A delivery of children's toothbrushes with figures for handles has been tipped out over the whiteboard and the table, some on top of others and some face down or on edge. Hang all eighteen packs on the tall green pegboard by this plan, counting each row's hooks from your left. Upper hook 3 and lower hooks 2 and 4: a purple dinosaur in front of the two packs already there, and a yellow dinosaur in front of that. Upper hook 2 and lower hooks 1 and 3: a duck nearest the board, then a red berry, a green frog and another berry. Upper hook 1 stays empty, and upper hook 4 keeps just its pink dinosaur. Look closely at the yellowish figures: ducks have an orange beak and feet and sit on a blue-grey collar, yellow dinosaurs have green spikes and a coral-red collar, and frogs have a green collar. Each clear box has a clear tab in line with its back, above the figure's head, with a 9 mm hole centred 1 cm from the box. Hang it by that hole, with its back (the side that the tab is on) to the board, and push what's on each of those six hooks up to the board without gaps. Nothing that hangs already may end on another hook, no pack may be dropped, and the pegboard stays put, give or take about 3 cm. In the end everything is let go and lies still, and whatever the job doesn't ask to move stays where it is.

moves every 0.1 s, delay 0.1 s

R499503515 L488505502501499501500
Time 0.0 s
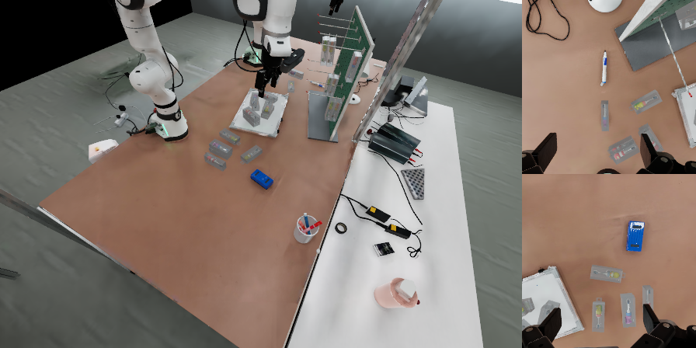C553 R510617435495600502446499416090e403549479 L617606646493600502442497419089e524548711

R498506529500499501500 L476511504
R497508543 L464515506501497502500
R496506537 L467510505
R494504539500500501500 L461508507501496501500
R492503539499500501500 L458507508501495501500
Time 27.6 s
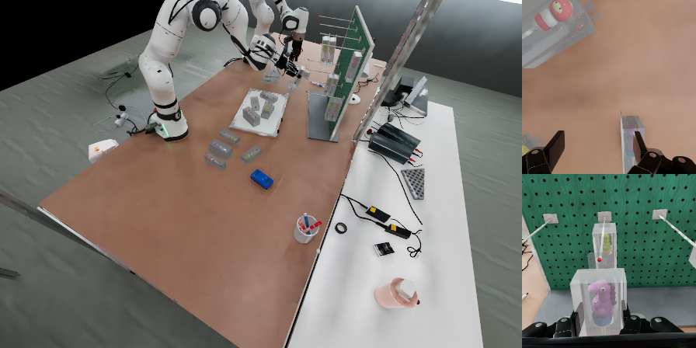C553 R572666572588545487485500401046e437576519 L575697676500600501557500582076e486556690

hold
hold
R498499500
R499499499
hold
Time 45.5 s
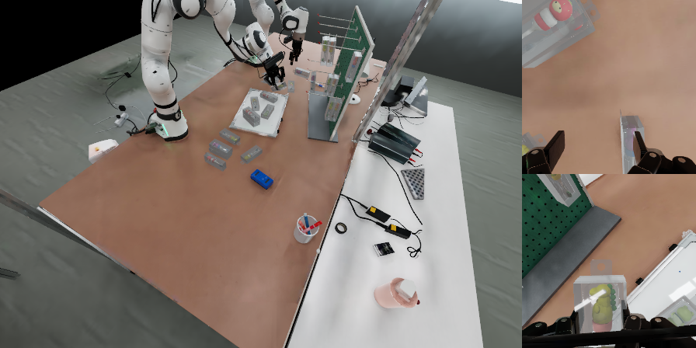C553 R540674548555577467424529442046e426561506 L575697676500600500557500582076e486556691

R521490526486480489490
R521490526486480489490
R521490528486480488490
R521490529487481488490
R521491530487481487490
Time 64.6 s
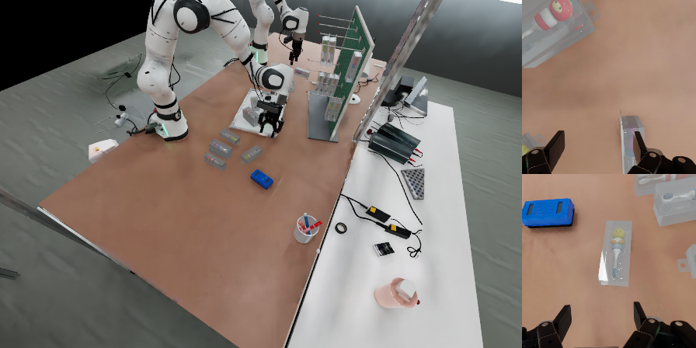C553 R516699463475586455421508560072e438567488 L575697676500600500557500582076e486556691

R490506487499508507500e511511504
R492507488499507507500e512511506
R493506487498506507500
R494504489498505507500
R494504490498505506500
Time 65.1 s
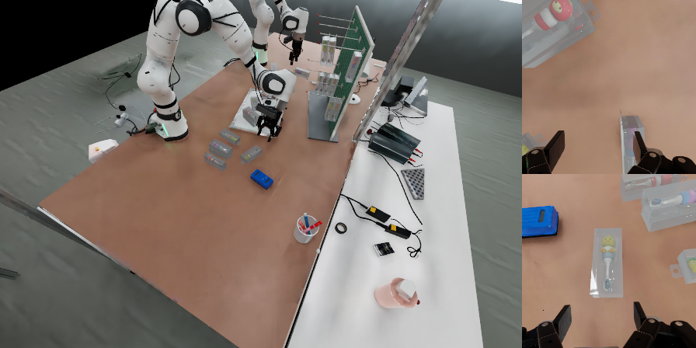C553 R512702460467585460426502567072e440569487 L575697676500600500557500582076e486556691

R495502491498504505500
R496500492497503504500
R496499493497502504500
R497498494497502504500
R497497494498502503500
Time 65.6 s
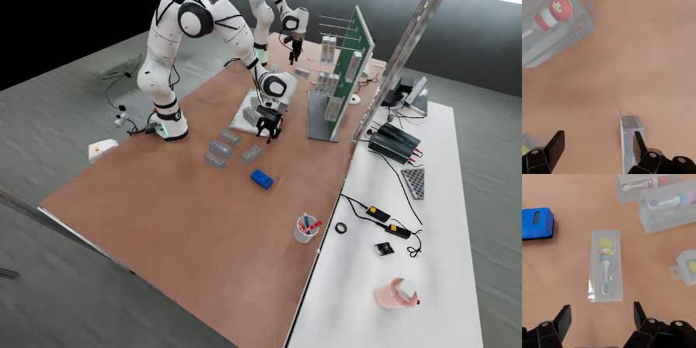C553 R511703459464585461427500569072e441571487 L575697676500600500557500582076e486556691

R498497494498502503500
R499498495498502502500
R499499497
hold
hold
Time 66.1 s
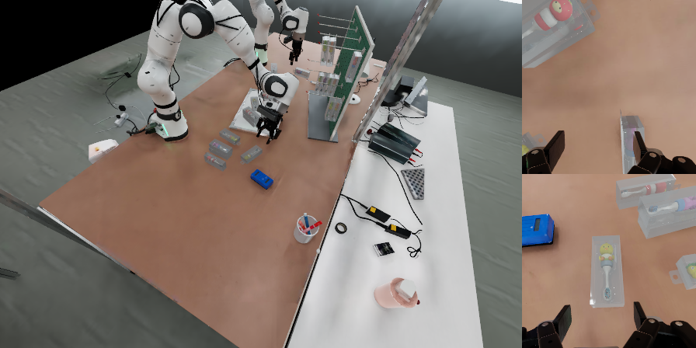C553 R511702457461583460429500570072e442571488 L575697676500600500557500582076e486556691

hold
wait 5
R494510497500499500500
R490519494
R488523492
R487526490
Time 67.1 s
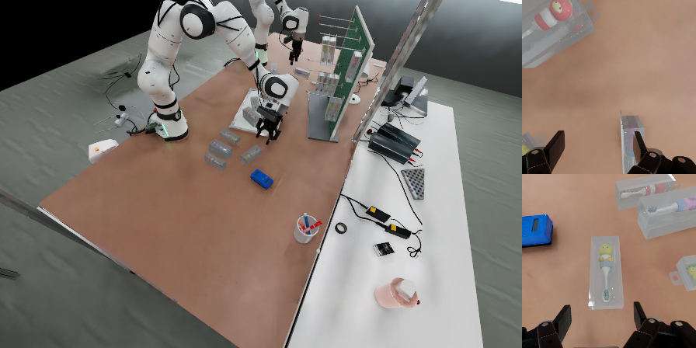C553 R510704457460582460429499570072e443572488 L575697676500600500557500582076e486556691

R489525490
R490522490
R492518491e501501502
R493515492e500500503
R494513493
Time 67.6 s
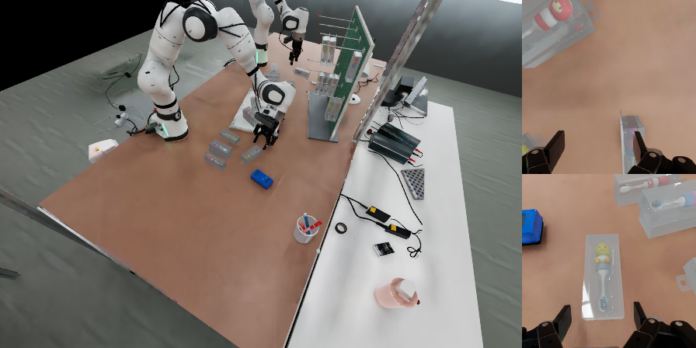C553 R506711454459582460429498570072e445575488 L575697676500600500557500582076e486556691

R494511497
R494511499
R494511499
R494511498
R495510498
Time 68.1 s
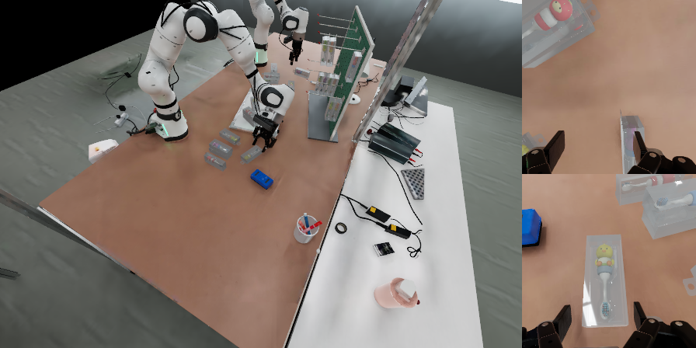C553 R505714452459582460429499570072e446575488 L575697676500600500557500582076e486556691

R496508499e499499505
R497506500e498498505
R497505501
R497505502
R496506502502498499500
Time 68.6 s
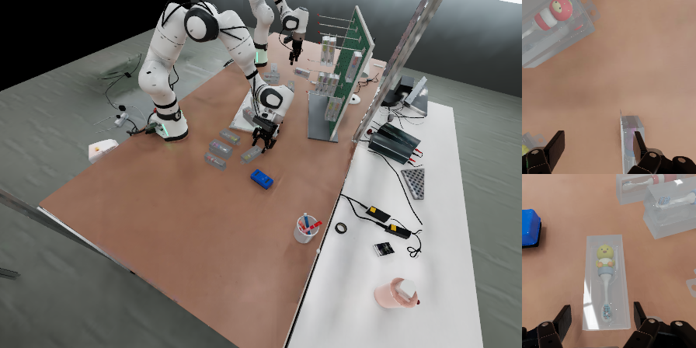C553 R505714451459582459429500570072e446576489 L575697676500600500557500582076e486556691

R496505501
R496502500
R498500500501499499460
R500498501500499499460
R500497501500500500460
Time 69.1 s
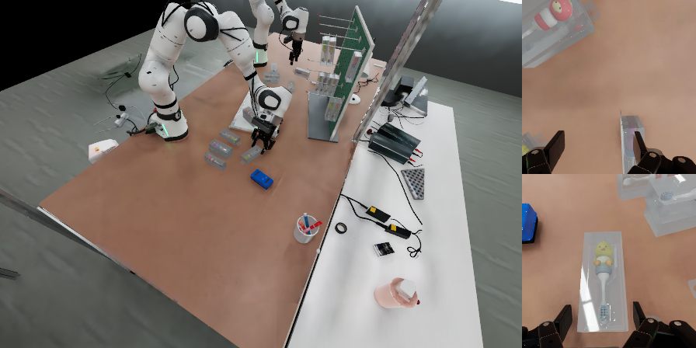C553 R504717451461583460428500569062e446576489 L575697676500600500557500582076e486556691

R500496501500500500460
R499496501500500500460
R499497501500500500460
R499497501500500500460
R499497500
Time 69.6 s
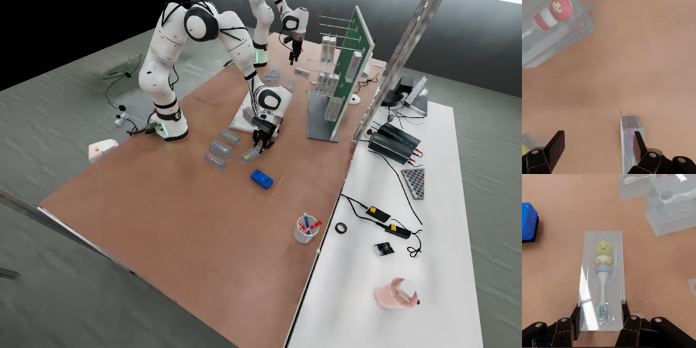C553 R505716452461583460428500569046e446575489 L575697676500600500557500582076e486556691

R498498500
R498499500
hold
hold
hold
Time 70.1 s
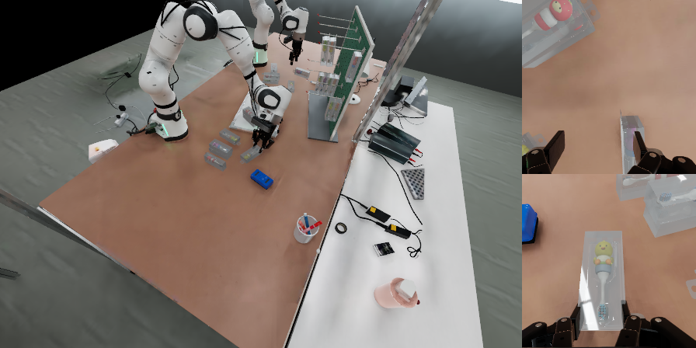C553 R504716452461583460428500569046e445575489 L575697676500600500557500582076e486556691

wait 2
R501485500 L492483487500508502500
R501470500 L484466473499515503500
R501459508505495502490 L477450460498521506500
R502453517511491504490 L474440456498524506500
R501453529516486505490 L472436456498524506500
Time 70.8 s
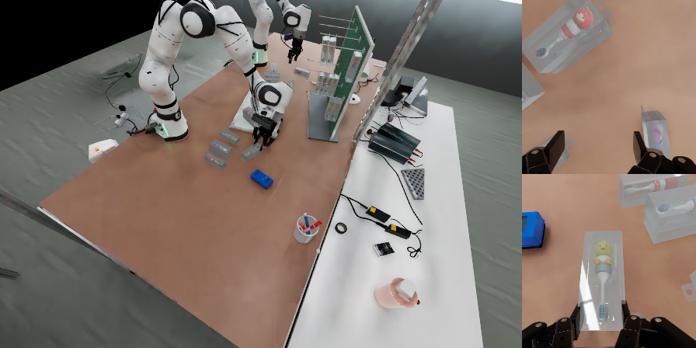C553 R505709452462583460426498567046e442572489 L570690667491600497566508575076e483556694

R500455537518484505490 L471436456497524507500
R500458541518482504490 L469438455494523508500
R499459543518481503490 L469440454493523510500
R499465539516483501490 L471448459492521509500
R498470534514485501490 L474455463492519509500
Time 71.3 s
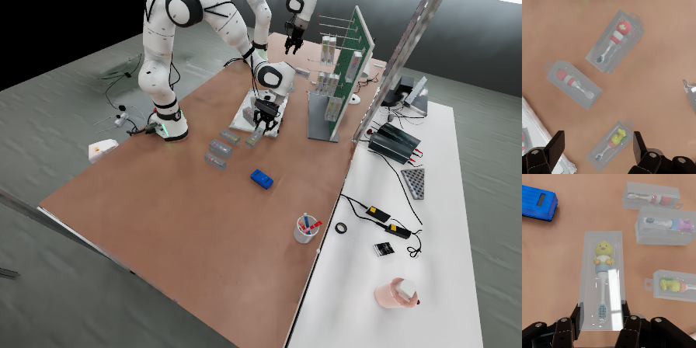C553 R507693467465589470413482546046e432563489 L560668650476597495581522555076e475557700

R498474529512487500490 L475462465492518509500
R498482520509491501490 L479473474494514507500
R498483519508491500490 L479474472493514508500
R499482521509490500490 L477473469492514509500
R500479524510488500490 L474468465491516510500
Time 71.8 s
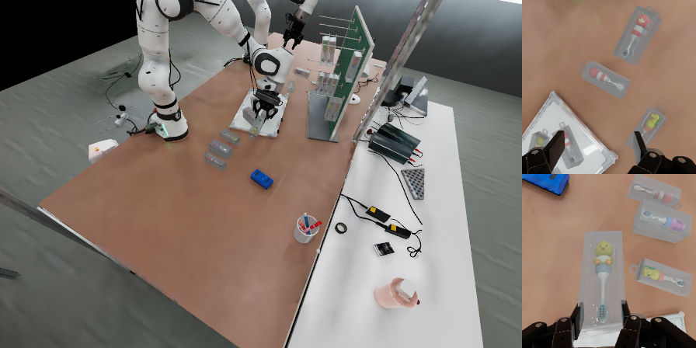C553 R507684478470593477407477528046e424558489 L554655640467594493586533540076e477556702

R500482519508491500490 L478474470492513508500
R499480519508491499490 L477472468492514509500
R499480521508490499490 L475470466491515509500
R499478524509488499490 L472466462490516510500
R499482519507491499490 L476472467491513508500
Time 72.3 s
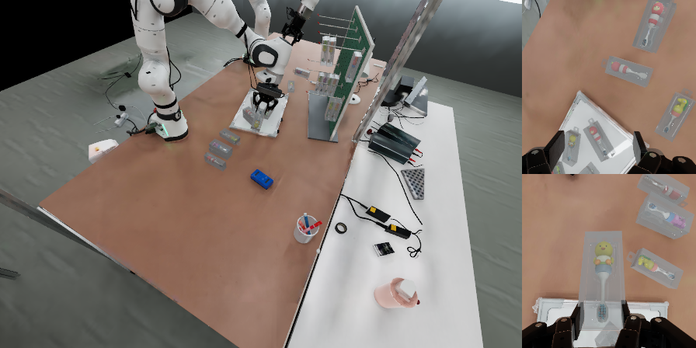C553 R507677486474595482404476512046e419555489 L548646631458590491587543526076e483553703

R499482519507490499490 L475471466490514509500
R499481519508489499490 L473469465490515510500
R499480522509488499490 L470465461489516511500
R499483518507491499490 L473470465490513509500
R499482518507490499490 L471469463490514509500
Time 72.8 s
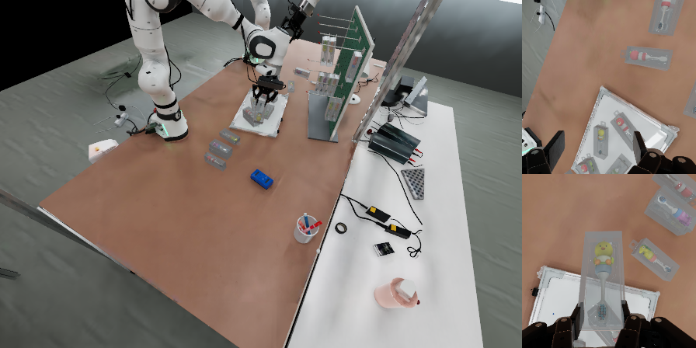C553 R507670495479597487403478495046e414552489 L543636623450586491585551510076e490550704

R498481520507489499490 L469468461489515510500
R499480523508487499490 L465464458489516511500
R499483518506490499490 L469469463490514509500
R499484517506491499490 L469469464490513509500
R499484516506491499490 L469469465490513510500
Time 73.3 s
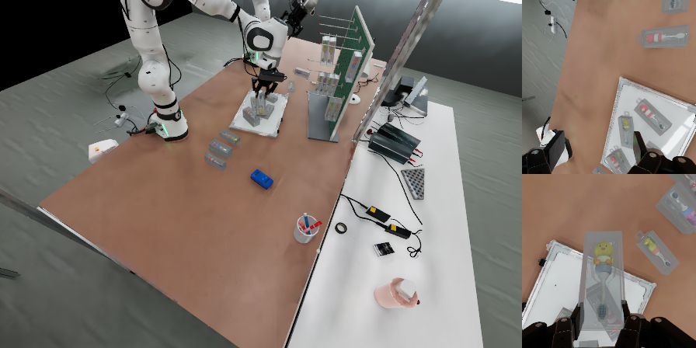C553 R507664502482598492404481479046e409551490 L538627613442581492582557496076e499549705

R499484518506490499490 L467467464490514510500
R499483519507489499490 L465466463490515510500
R498482520507489499490 L465465463490515510500
R498482520507489499490 L464464464491516510500
R498482520506489499490 L465464465492516510500
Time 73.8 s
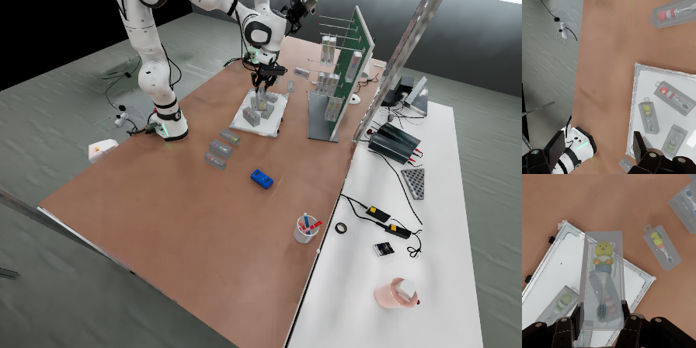C553 R507659508485599497408485464046e406550490 L533618604436576492576562481076e509548704

R499482520506489499490 L465464467492516510500
R499481521507488499490 L464463466493516511500
R499480522508487499490 L462461465493517511500
R499479523508486499490 L461459464493517512500
R501482518506489499490 L465465470494514511500
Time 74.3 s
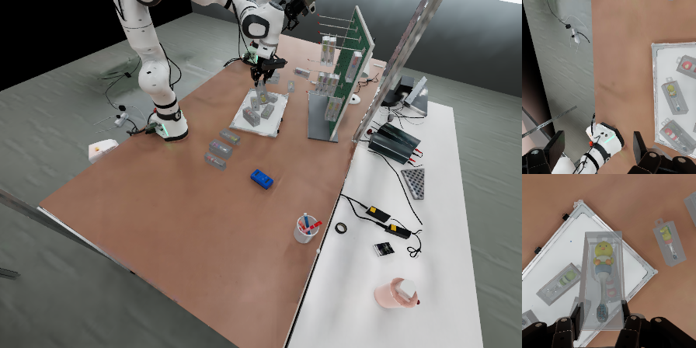C553 R505653516486599503415490449046e402549490 L525608593429570496566566465076e524550702

R501481519506489499490 L461468471495513513500
R502480521507487499490 L456471472496512514500
R502478523508486499490 L450471472497512515500e532522472
R502474527510483499490 L457476479498510512500
R501470530511480499490 L467481486498508508500
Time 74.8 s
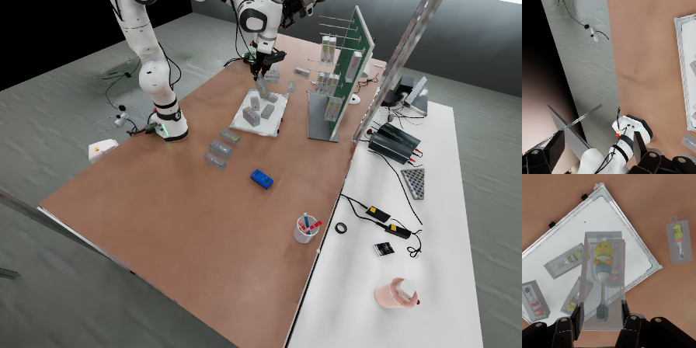C553 R503648523488599509425496434046e399548490 L516601584419559502552573456076e539556697

R501468532512478499490 L476484494499505504500
R500467533513478498490 L481484498498504502500
R500467532513478498490 L482484500498504501500
R500468532514477498490 L481484500498504501500
R500469531514477498490 L481487499499504501500
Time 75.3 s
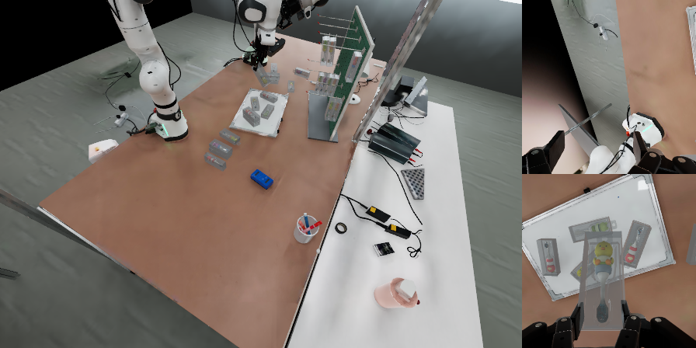C553 R501638534486597520447510416046e397548490 L513599581417555504548575454076e542559693

R500469530514478498490 L485491499
R500470529514478498490 L491495499
R499470529515478498490 L497498500
R499470528516478498490
R499471528516479498490 L502500500
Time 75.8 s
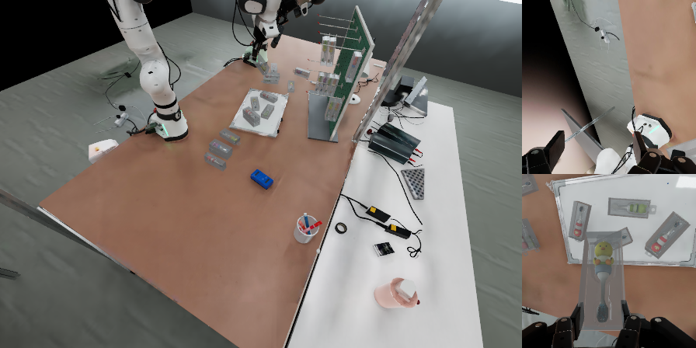C553 R498629545481593532475527407046e396548491 L509597581417556506546574452076e541559692

R500471526516479498490 L502500500
R500472526517480498490
R501473526517480497490
R501474525518481497490
R501475525518481496490
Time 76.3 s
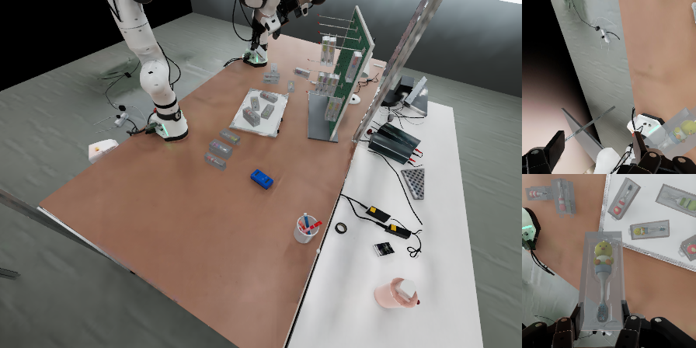C553 R493619554475586545502547412046e396548491 L510597581417555506546575452076e541559692

R502475525518481496490
R502476524519482495490
R503476524519482494490
R506483517514488496490
R506485515512489496490
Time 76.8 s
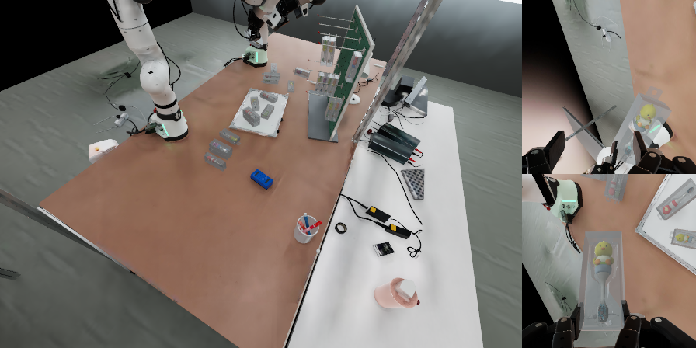C553 R489611562470576557526564428046e396548490 L509597581416554506545575452076e542559692

R506486514512490496490
R506485514512490496490
R508488511509493497490
R509489509508495498490
R509490509507496498490
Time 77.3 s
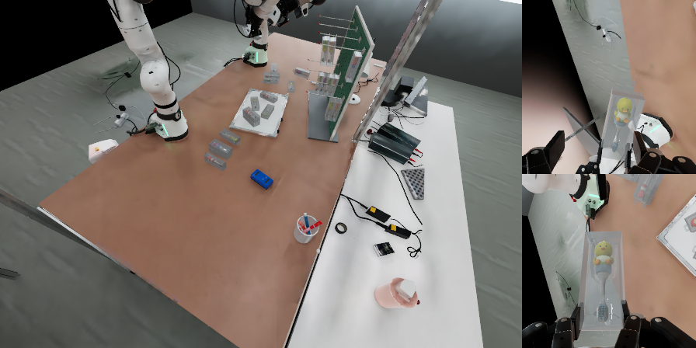C553 R487607567467571563538570440046e396548490 L509597581416554506545575452076e542559692

R508489509508496498490
R508489509508496497490
R507489509508496497490
R507490508507497498490
R507493505505498499490
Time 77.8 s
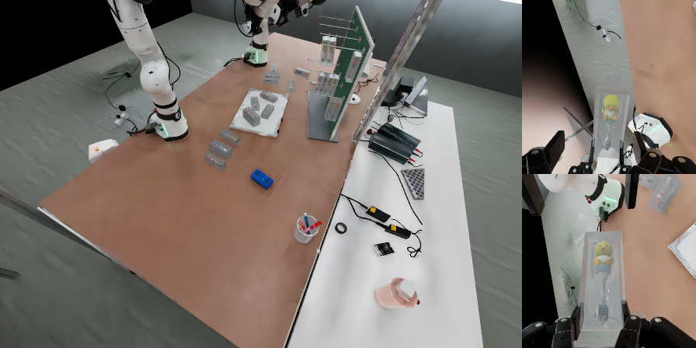C553 R487604570467567567545573449046e396548490 L509597581416554506545575452076e542559692

R507495503503499500490
R507496502
R507496502
R507496502
R507497501
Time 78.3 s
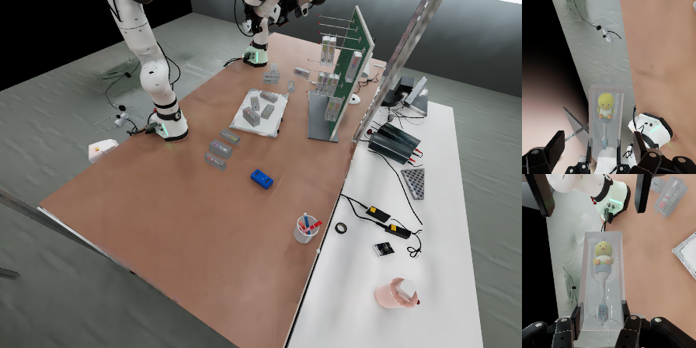C553 R487603570467566568547574451046e396548490 L509597581416554506545575452076e542559692

R507498501
R506499502
R505500502
R503501502
R502501501
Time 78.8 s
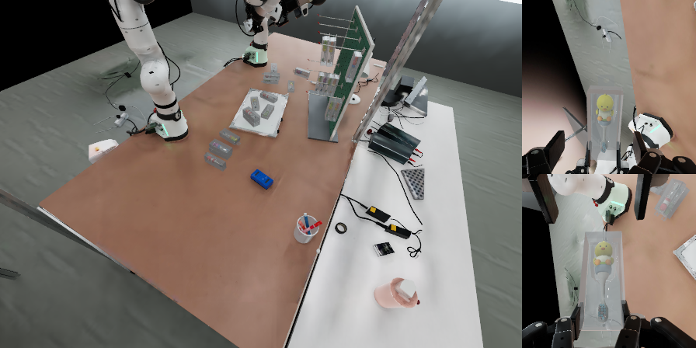C553 R489602570467565569546574452046e397548490 L509597581416554506545575452076e542559692

hold
hold
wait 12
L494506501
L487512501
L481517502
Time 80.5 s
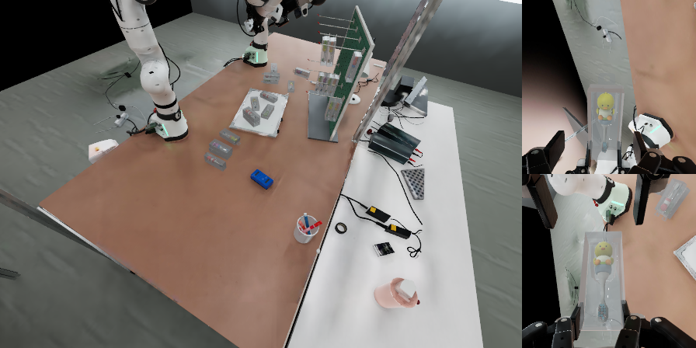C553 R489603571467565569546575452046e399548491 L509597581416554506545575452076e541559692

L477520503
R499502500 L477519503
R499502500 L480517504497499498500
R499502500 L484513504497499498500
R499502500 L488511504497499497500
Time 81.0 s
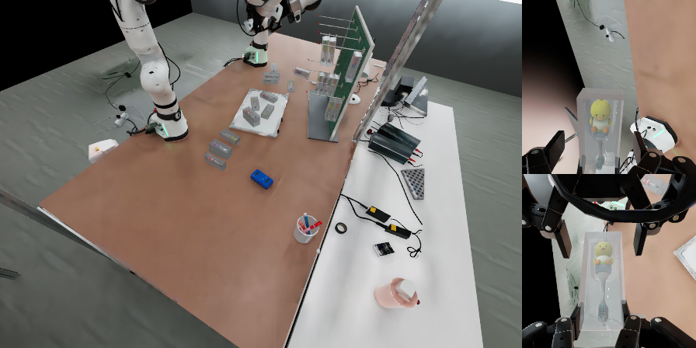C553 R489602571467565569546575452046e398548491 L500603581415553507544577453076e539558693

L492509504498499497500
L494507503497500498500
L496505503497500499500
L496505503
L496505503
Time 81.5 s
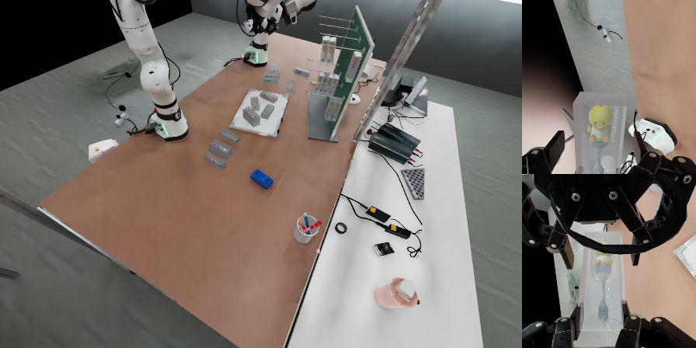C553 R489603571466565568546575452046e398548491 L496606582416554507545576453076e536556694

L496505502
L497503502
L499502502497499498500
L500500502497499498500
L501500502497500498500
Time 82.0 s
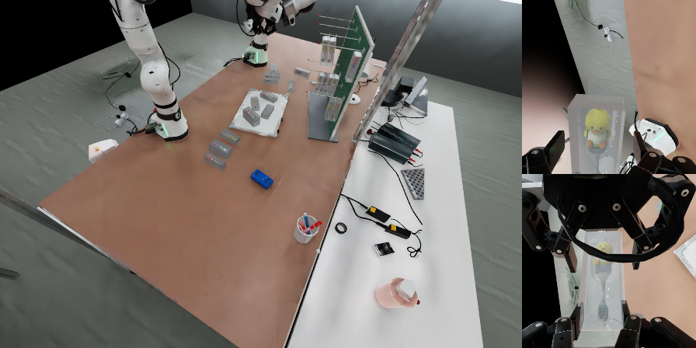C553 R489603571466565568546575452046e398548491 L495607582416554507545576454076e536556694

L502500503
L502500502
L502500502
hold
L500500501500500500460
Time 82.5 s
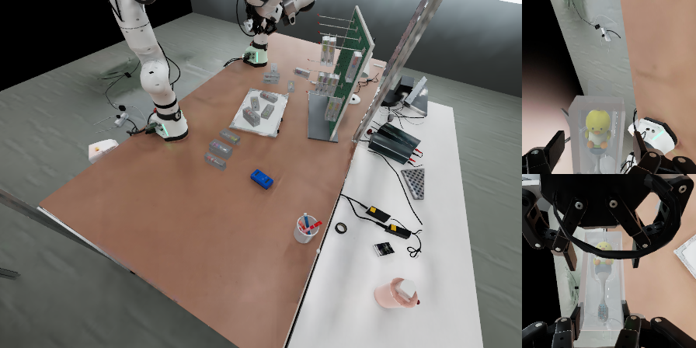C553 R489603571466565568546575452046e398548491 L495607582417555506546575452076e534555695

L499500500500500500460
L499500500500500501460
L500500499500500501460
L500500500500500501460
L499500500500500500460
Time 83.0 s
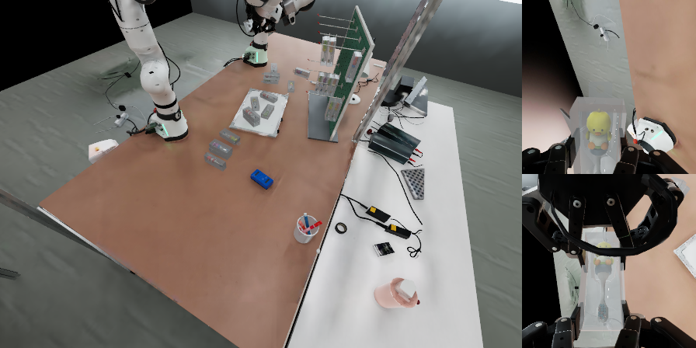C553 R489603571466565568546575452046e398548491 L495608582417555505546574452046e533555695

L499499500500500500460
L499499500500500500460
hold
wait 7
R501500500500500500531
R501500500500500500531
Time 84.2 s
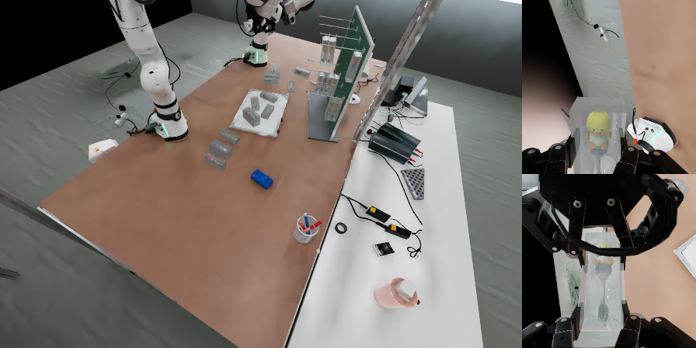C553 R489603571467565568546575452046e398548491 L495608582417555505546574452046e533555695

R501500500500500500531
R499500499500500500522
R498500498500499501509 L502502500
R498500498 L503502500
R498500498 L503502500
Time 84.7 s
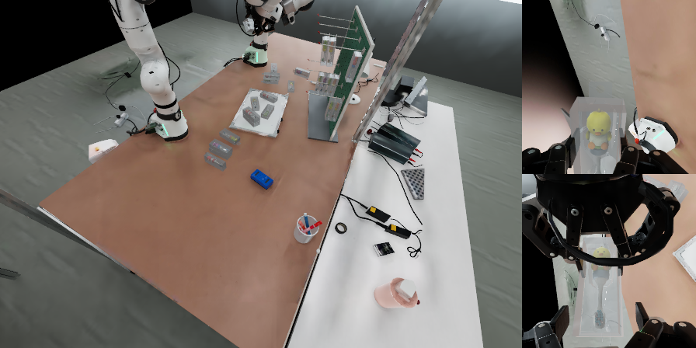C553 R489603571468565569546574451076e398548491 L494607582417555505546575452046e533555695

R498500498 L503502500
R498500498 L503502500
R498500498 L503501500
R498500498 L502501500
R499500498
R504492490
R509484482
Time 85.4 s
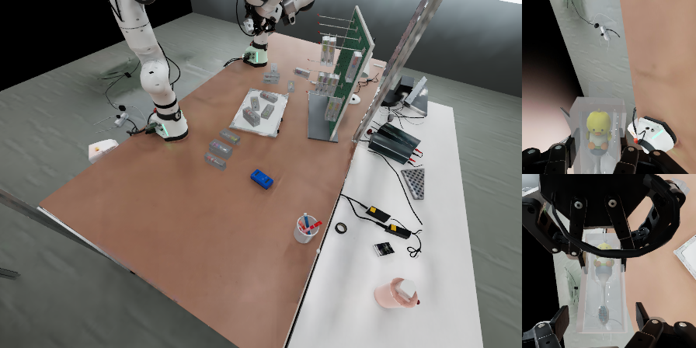C553 R489603571467565568546575452077e398548490 L495607582417555505546575452046e533555695

R515474473 L507496500
R519468468 L514491499
R518473473 L516489499
R512492470497501501500 L518491500499502495490
R506511468495502502500 L517494503498504490490
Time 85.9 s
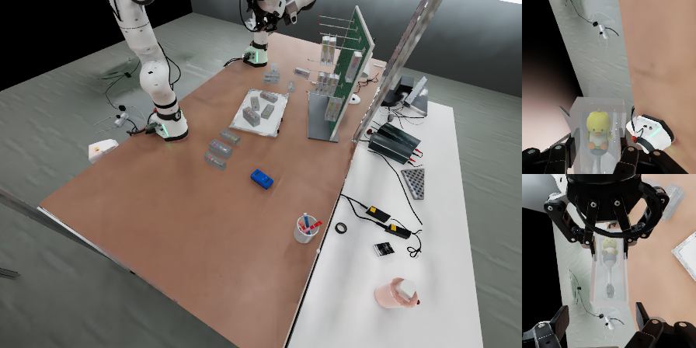C553 R492593561467564570546575453077e398548489 L498607582417555504547574452046e533555695

R502524464493503504500 L517497504497505486490
R500522473495503504500 L512497504497504488490
R496525472494504504500 L510501504497505487490
R492527470492504504500 L510506506497506485490
R488531465491505505500 L513509506497506483490
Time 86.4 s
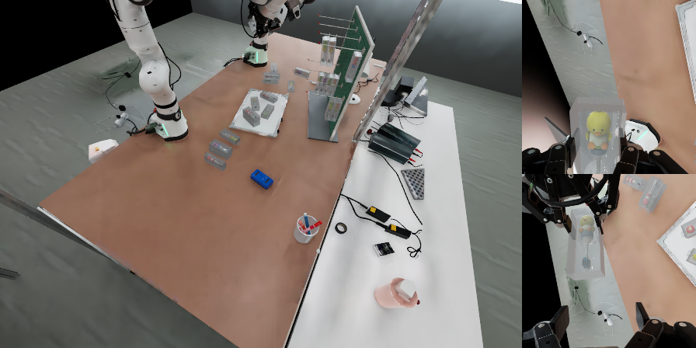C553 R493599549467566567540574447077e398548487 L502607582425566503555566448046e531554696

R488524472492505504500 L510506504497505487490
R486523471492505504500 L511507503497505486490
R485524469491506504500 L512510502497506485490
R484528465490507505500 L513514503498506483490
R487522472492506504500 L510511502498505486490
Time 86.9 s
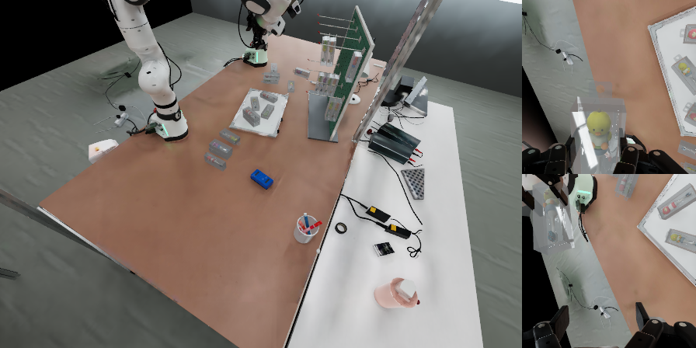C553 R490608538466570563533571438077e397548486 L506610584437578505562554444046e527552697

R487524471492506504500 L510512502498506486490
R487526469491506503500 L512514503498507485490
R487529465489507504500 L514517504499507483490
R489523472491506503500 L510514503499506486490
R490524472491507502500 L510515503499506486490
